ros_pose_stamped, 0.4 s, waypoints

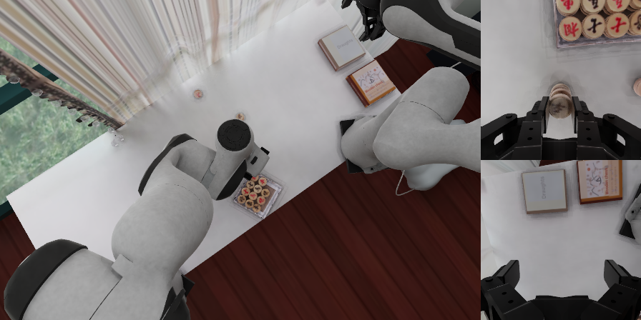R 272 -419 312, 0 1 -100, -99 15 0, 85. L 189 -16 64, 0 0 -100, -35 94 0, 23. Camera 69 54 1061, 10 -8 -99, -56 -83 1
right_pose: {position: {x: 0.2724, y: -0.4193, z: 0.3123}, orientation: {x: -0.652, y: 0.758, z: 0.002, w: 0.003}}
right_gripper: {position: 0.0849}
left_pose: {position: {x: 0.1888, y: -0.0164, z: 0.0645}, orientation: {x: -0.180, y: 0.984, z: 0.002, w: 0.001}}
left_gripper: {position: 0.0226}

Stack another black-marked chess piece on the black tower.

right_pose: {position: {x: 0.2726, y: -0.4194, z: 0.3125}, orientation: {x: -0.652, y: 0.758, z: 0.002, w: 0.003}}
left_pose: {position: {x: 0.1892, y: -0.0159, z: 0.0521}, orientation: {x: -0.180, y: 0.984, z: 0.002, w: 0.000}}
left_gripper: {position: 0.0047}
